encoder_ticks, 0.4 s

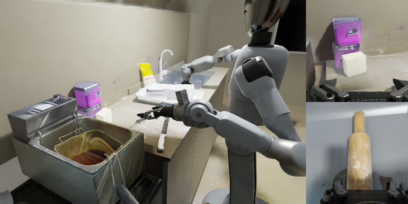R joints -169 -32 104 54 160 12 59, 538 -712 52, 12 -54 -83, -99 0 -14, 64. L joints 108 -61 -76 -135 -42 35 23, 423 345 292, 93 -24 -27, -25 -97 -3, 102. Camera 10 1097 685, 41 -83 -37, -90 -44 0
129,1679,3233,2668,3864,2181,2714,64,3279,1352,1179,510,1576,2450,2305,102

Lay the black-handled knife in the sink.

246,1778,3232,2890,3803,2184,2821,64,3279,1352,1179,510,1576,2450,2305,102
